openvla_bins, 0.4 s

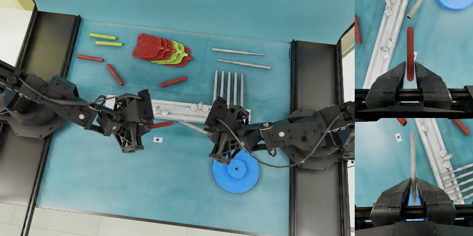R 96 44 750, -51 2 86, 41 -87 26, 8. L -85 25 757, 53 14 83, 19 94 -28, 12. Camera 897, 1 -29 -96

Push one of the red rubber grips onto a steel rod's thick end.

128 128 128 130 126 126 0 134 127 129 128 127 131 0
